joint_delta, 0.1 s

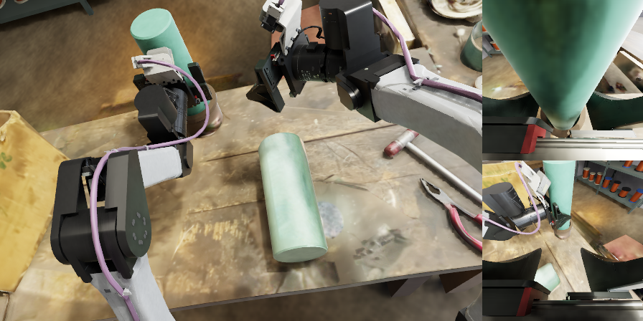R joints 17 103 75 11 -39 -10, 462 19 233, 52 82 -22, 84 -54 -1, 87. L joints -3 121 66 56 0 0, 589 203 159, 100 -4 2, -4 -100 1, 87. Camera 2 -5 701, 52 14 -84, -9 -97 -22

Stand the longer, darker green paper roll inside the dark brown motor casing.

L500468455513500503501
